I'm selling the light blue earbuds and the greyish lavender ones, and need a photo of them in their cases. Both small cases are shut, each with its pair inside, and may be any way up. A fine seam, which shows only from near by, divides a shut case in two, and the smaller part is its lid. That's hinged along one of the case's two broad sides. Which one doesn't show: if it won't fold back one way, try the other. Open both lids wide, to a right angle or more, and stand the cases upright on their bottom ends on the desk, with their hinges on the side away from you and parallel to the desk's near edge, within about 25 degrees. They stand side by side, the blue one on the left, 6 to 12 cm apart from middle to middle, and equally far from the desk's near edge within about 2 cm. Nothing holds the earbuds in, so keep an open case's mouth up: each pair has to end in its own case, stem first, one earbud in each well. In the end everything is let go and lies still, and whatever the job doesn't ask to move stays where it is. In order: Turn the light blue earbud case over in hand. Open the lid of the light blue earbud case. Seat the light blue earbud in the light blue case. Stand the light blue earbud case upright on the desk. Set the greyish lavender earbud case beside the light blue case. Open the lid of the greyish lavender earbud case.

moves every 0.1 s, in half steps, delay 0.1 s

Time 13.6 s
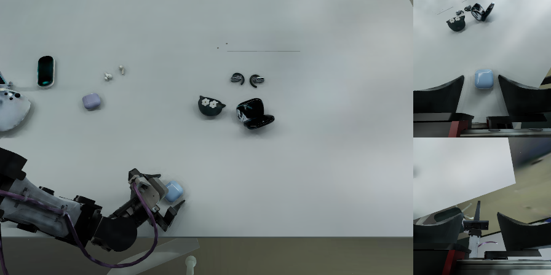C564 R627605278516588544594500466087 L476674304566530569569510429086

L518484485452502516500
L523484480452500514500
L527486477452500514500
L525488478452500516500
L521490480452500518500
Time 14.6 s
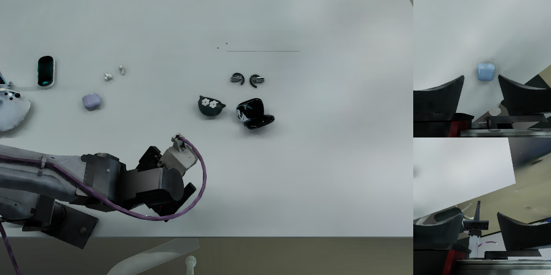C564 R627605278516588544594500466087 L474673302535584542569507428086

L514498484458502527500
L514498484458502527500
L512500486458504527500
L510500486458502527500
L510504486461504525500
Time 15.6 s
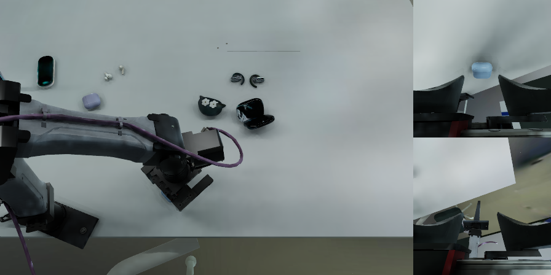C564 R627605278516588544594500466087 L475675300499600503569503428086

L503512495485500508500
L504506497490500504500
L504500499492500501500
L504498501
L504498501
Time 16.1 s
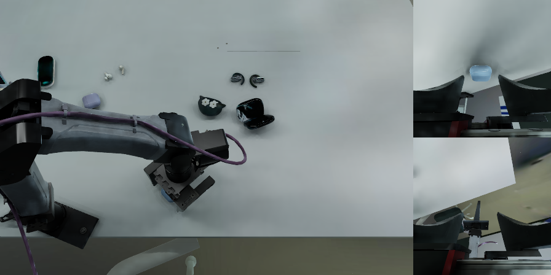C564 R627605278516588544594500466087 L475677299495600497569502428086

hold
hold
hold
L503500504
L508498509
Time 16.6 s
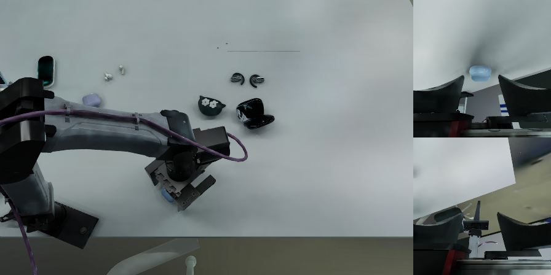C564 R627605278516588544594500466087 L475677299494600495569500428086

L508498511
L506498509
L503500504
hold
hold
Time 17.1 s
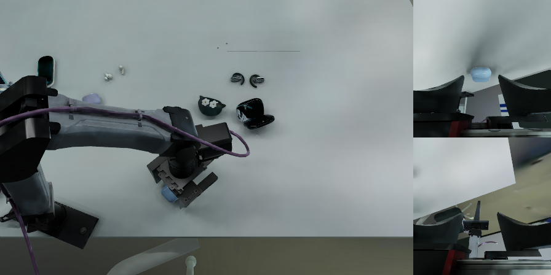C564 R627605278516588544594500466087 L477677301494600495569500428086

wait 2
L500500500502500500460
L500500500502500500460
L500500500502500500460
L500500500502500500481
L500500500500500500484
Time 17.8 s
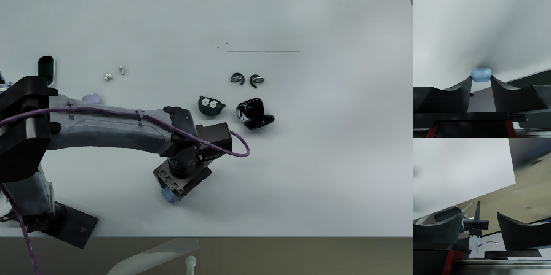C564 R627605278516588544594500466087 L477677301494600495569500428045

L500500500500500500484
L500500498500500500484
L504478499509498490490
L510458498517496481490
L512450500528494473490
L514448500535490466490
L510462500537488468490
L507472503538484472490
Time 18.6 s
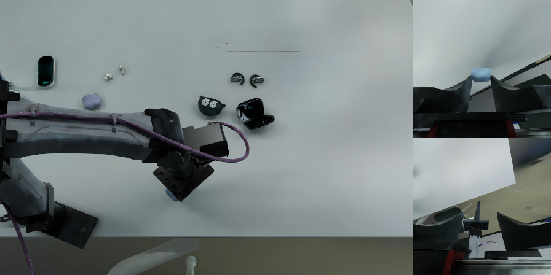C564 R627605278516588544594500466087 L481670300510599506569498428045

R470504505498500500500 L505480503537484476490
R441510510496502503500 L505484507533484478490
R419514511494504503500 L506486509531484479490
R446506503496508501500 L498490512524486484490
R449504500500512500500 L498488511524488484490
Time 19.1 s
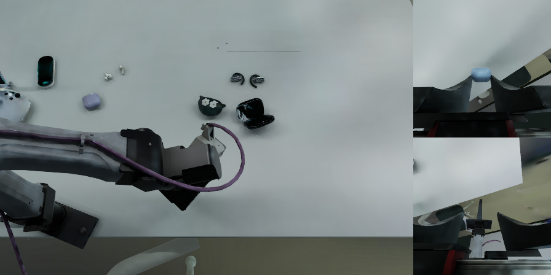C564 R618607280513590542595501469087 L485667298525593525572499431045

R441510499500514498500 L504488510525488482490
R421514503500512498500 L509486507529488479490
R450506502502514498500 L502488510522488484490
R454508505500516498500 L500488512524488484490
R446514507498516498500 L506488513527488481490
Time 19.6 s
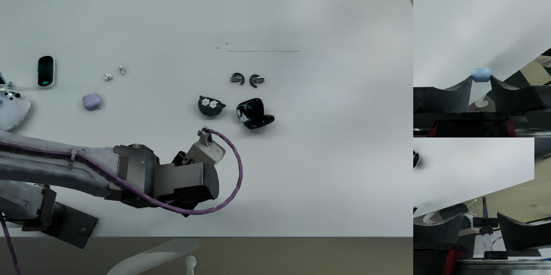C564 R604610282513591539594501467087 L488666298533587537574500433045

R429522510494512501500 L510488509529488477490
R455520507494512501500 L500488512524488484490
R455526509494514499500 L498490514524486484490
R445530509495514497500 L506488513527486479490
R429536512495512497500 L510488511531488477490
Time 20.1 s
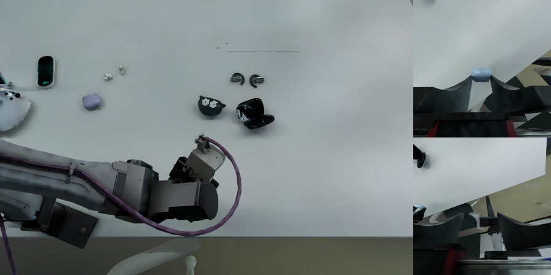C564 R591612283513592537594502465087 L492665297541577549576500435045

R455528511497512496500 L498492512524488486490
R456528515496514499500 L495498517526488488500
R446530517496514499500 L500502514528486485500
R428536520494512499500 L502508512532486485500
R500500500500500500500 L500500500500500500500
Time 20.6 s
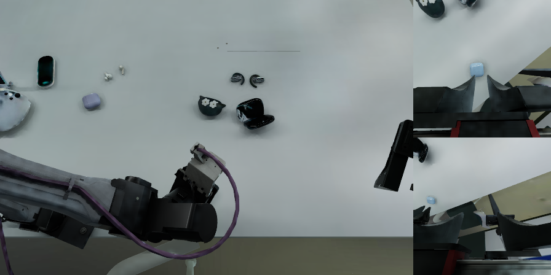C564 R578618285513594533593500463087 L497662296549563560578498438029

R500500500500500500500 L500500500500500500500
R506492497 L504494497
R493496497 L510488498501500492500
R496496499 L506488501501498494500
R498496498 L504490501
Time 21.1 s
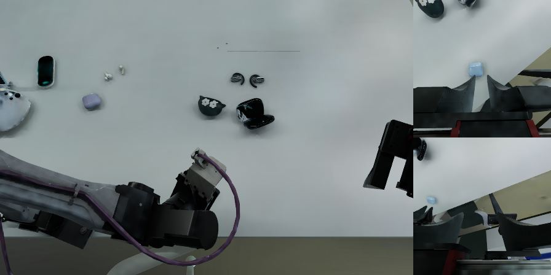C564 R577620285513594531592500462087 L497664295549563560578499438029

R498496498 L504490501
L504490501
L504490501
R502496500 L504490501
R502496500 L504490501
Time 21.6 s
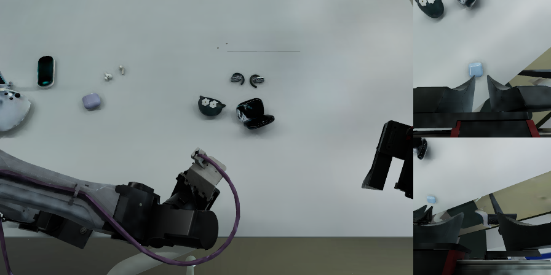C564 R576620285512594531593500463087 L497664295549563560578499438029

R502496500 L503496504489498506540
R502496500 L501502506476498516540
L501510506463498524540
L499522504456498529520
L497534496453502532511
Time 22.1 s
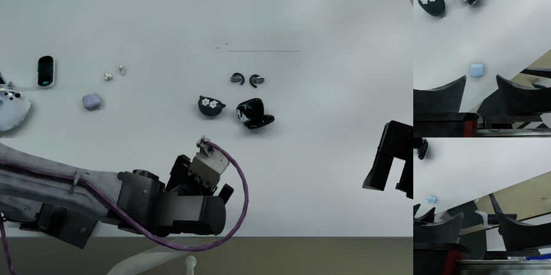C564 R576619285512594532593500463087 L498661298543571556580499440081

L496536490451502532500
L496534488451502532500
L498532488448504531500
L496530488448504531500
L494530489448504531500
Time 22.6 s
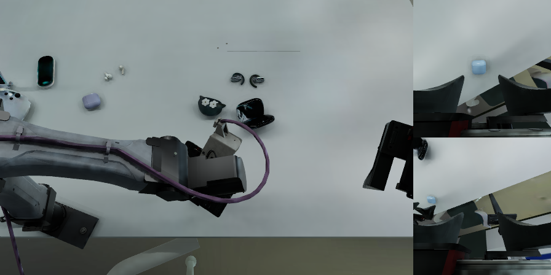C564 R576619285513594532593500463087 L497664300524591535582500443086

L496528488448506531500
L496526488448506531500
L494526489448506529500
L494524489448504529500
L496530487461506521500
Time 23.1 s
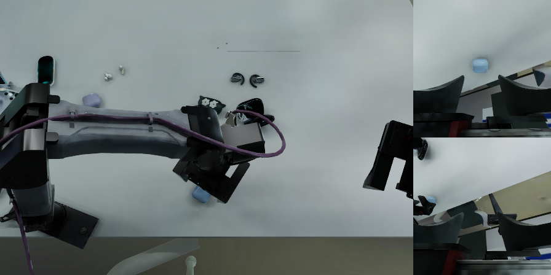C564 R576619285513594532593500463087 L497667301504600508583501445086

L499534484473506510500
L495534483483508507500
L492524487487506504500
L490528489489504506500
L488532490489504506500
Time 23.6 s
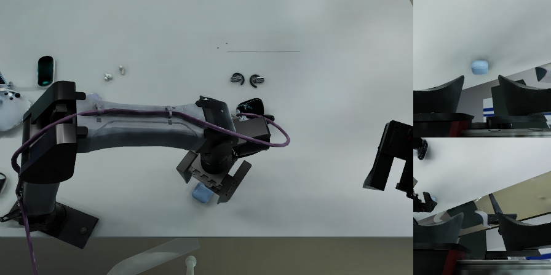C564 R576619285513594532593500463087 L497670301500600499582500443086

L486538490489504508500
L482544489489504510500
L476544488488504512500
L473540486488502514500
L473534486488502514500
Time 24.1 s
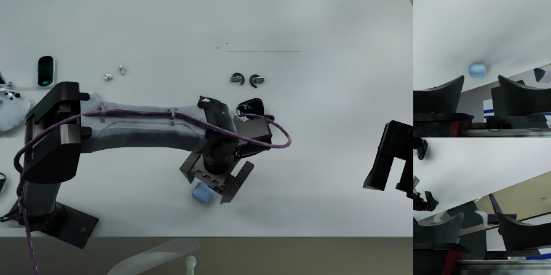C564 R576619285513594532593500463087 L499672301502600499582498443086

L474532488490502512500
L474530488490502512500
L474528488490502512500
L478524489491502510500
L485516494493502507500
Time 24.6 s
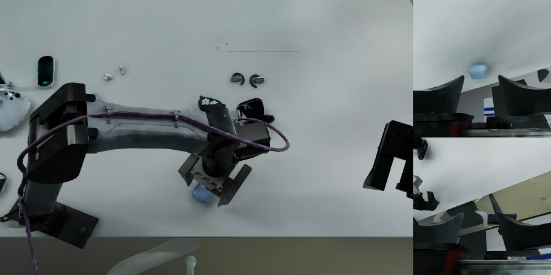C564 R576619285513594532593500463087 L497675300498600497582500442086

L491506497
hold
hold
hold
hold
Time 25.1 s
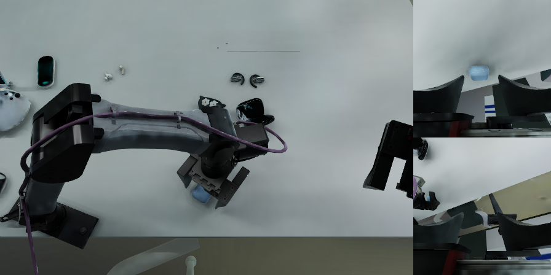C564 R576619285513594532593500463087 L496676299497600494581499442086

L500500502500498500460
L500500502500498500460
L500500502500498500460
L502500500500500500481
L502500500500500500484
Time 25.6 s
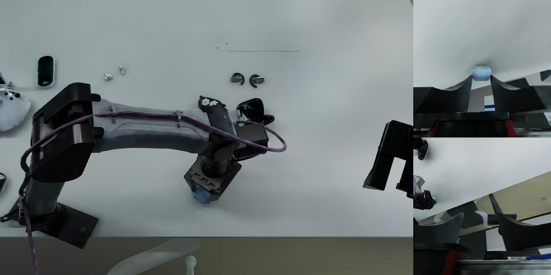C564 R576619285513594532593500463087 L496676300497600494581499442045

L502500500500500500484
L502500500500500500484
L504478499511500492490
L504458499520498485490
L504448499531498479490
L510440500542496471490
L517438503547496466490
L513442508549492466490
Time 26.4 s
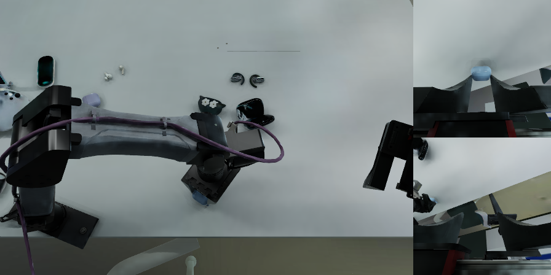C564 R576619285513594532593500463087 L496673298505600506581500441045

L512448510549490468490
L510452513549490468490
L512454512551490465490
L512454514551488465490
L512454514551488465490
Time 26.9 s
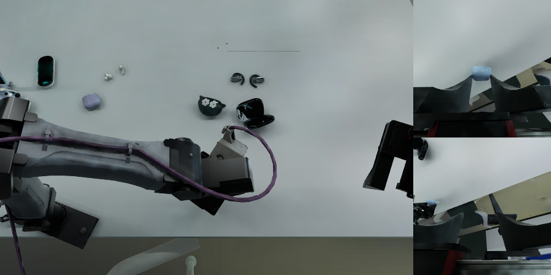C564 R576619285513594532593500463087 L499669297523592532581500441045

L513454516551488465490
L513454516553488463490
L513454516553488463490
R470508505 L509456517549488466490
R443514511498504500500 L507456519545488468490
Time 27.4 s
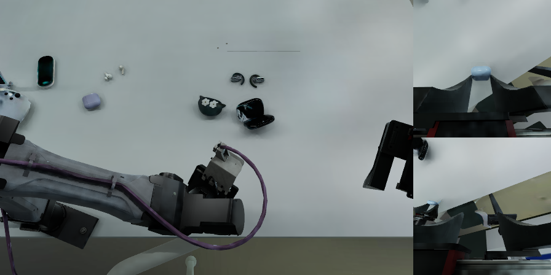C564 R576619285513594532593500463087 L502669295537574555582502442045

R428520516498506500500 L507454519540488469490
R426534520494512499500 L507456517540488469490
R426540520494514499500 L506460513540490471490
R428540520494514499500 L502466512538490473490
R428542520492514499500 L500472512539490477490
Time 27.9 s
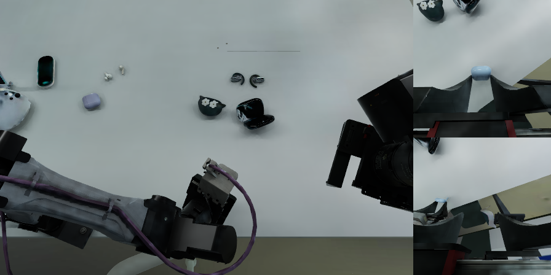C564 R560622287511594532593501464087 L505667295547554570583500444045

R429546522490514502500 L496480513541490479490
R430548519488514502500 L494486513540490483490
R430552518490514502500 L488490512542490487490
R425554514490514502500 L490488512542490487490
R427554514492512501500 L485490510543490491490
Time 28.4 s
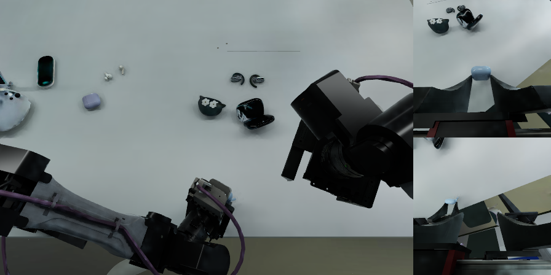C564 R546629291512595527592500460087 L508667295553532579584494446045

R427558514490512504500 L482502511542490495490
R428562516488512504500 L480512511540490499490
R428560516487512506500 L475522510540490508490
R425566514485512507500 L471526511533490517490
R425570510483512507500 L471526509526490524490
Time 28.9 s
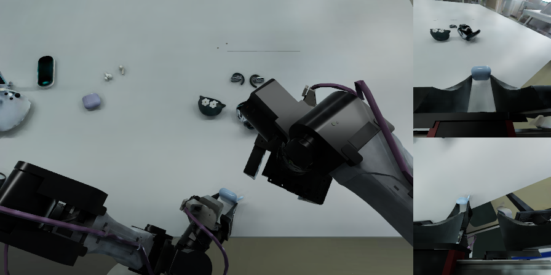C564 R532638294512597523590500456087 L510669295554509583584488447045

R430570507483510507500 L477518506515492520490
R432574505483510505500 L484510503510494509490
R434578505485512505500 L492506499504496501490
R438576504485512505500 L491508497504496501490
R449576498479510507500 L491506497
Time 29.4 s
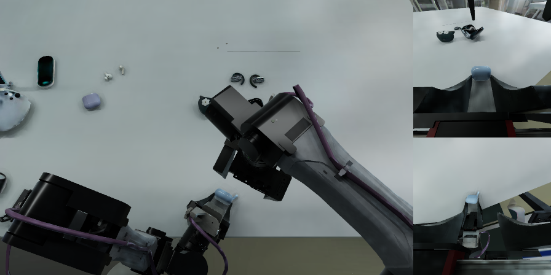C564 R518649297509598517588500452087 L508674296552507585585499448045

R459570499477508510500 L491506497
R467564497475506510500 L491506497
R474556500477504510500 L491506497
R480552499479504509500 L491506497
R485546496481504507500 L493506497
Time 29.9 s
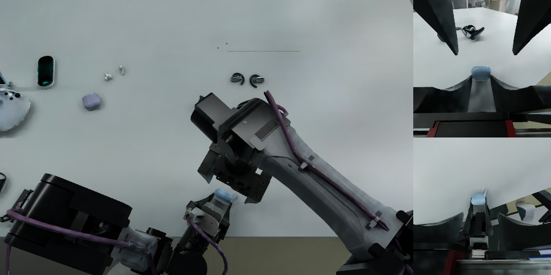C564 R510658297503600507587500450087 L508673296551506586586499449045

R490540500485504505500 L496504499
R494538503488504504500 L496504499
R500540500490504502500 L498504498
R502544498490504500500 L498504498
R509548490489504496500 L500504500
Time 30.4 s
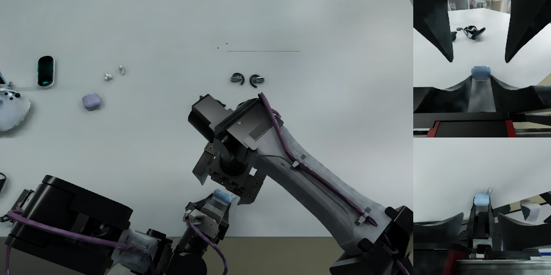C564 R507661297499600504587503450087 L507674296550506586586500450045

R509542492489504496500 L500504500
R511534490489504496500
R509528492489504498500
R509528492489504498500
R509528492491504497500
R509528492491504495500
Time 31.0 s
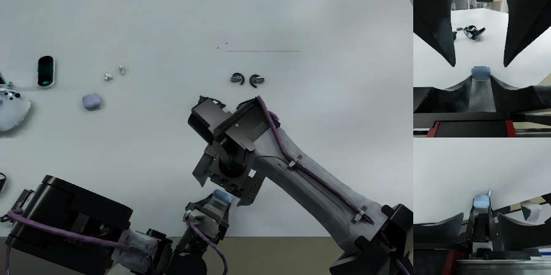C564 R507663297499600502587502450087 L507674296550506586586500450045

R509520494491504497500
R506514499494502499500
R506514499
R506514497
R503512495
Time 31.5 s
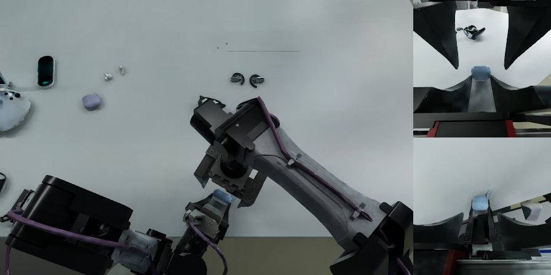C564 R508665297499600500586500449087 L507674296550506586586500450045

R502508498
hold
hold
hold
hold
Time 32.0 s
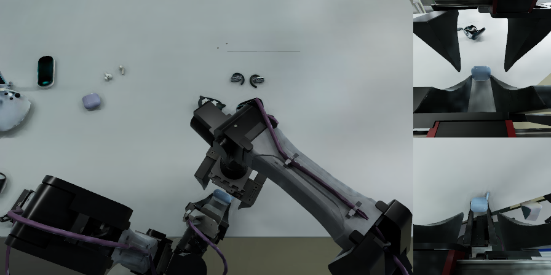C564 R508667296500600499586499449087 L507674296550506586586500450045

R501502506502500500466
R504504512502500500466
R504504510500500500480
R504508512
R502506514
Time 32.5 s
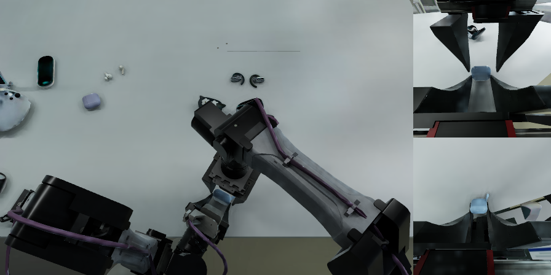C564 R509668297501600498586498448053 L507674296550506586586500450045

R500508510
R500512510
R501512508
R503510504
R501506504
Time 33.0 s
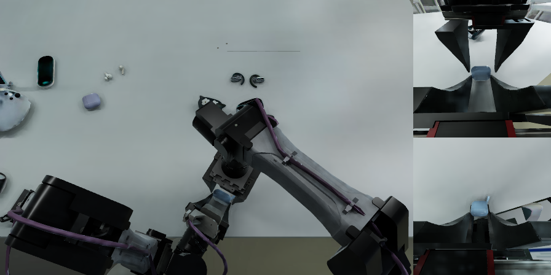C564 R509669297500600498585499448053 L507674296550506586586500450045

R501504506
R501502506
R501502506
R501500506
R501500504
hold
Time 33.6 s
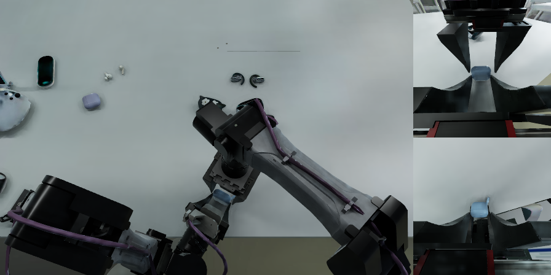C564 R509670298500600498586499449053 L507674296550506586586500450045

hold
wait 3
R500500502502500498495
R500500500502500498495
R500498500502500500495
R500498500500500500495
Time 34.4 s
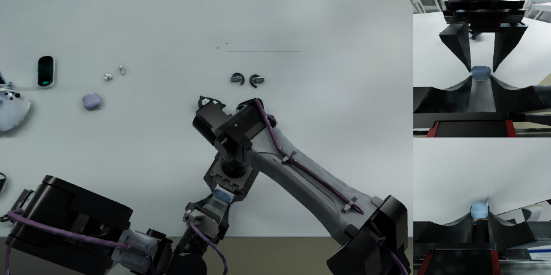C564 R509670298500600498586499449049 L507674296550506586586500450045

R502498500500500498495
R502498498500500498495
hold
hold
R500498500502500500508
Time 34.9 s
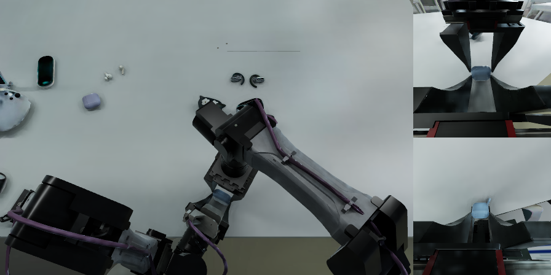C564 R508670298500600499586500449045 L507674296550506586586500450045

R500488500504500497500
R500478500506500497500
R503468504508500497500
R503458506510502496500
R503450504512502496500
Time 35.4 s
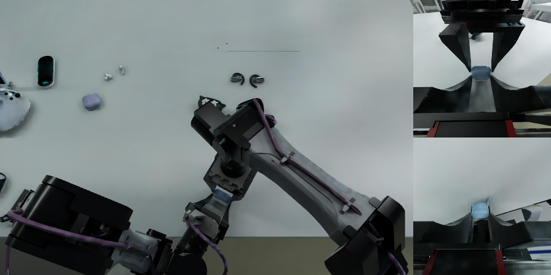C564 R509670298502600500586498449046 L507674296550506586586500450045

R499440506514500500500 L498504502
R497444507512500502500 L496504503
R497452509511500504500 L497504505
R498458511509500505500 L497504505
R498458512509500507500 L495504505
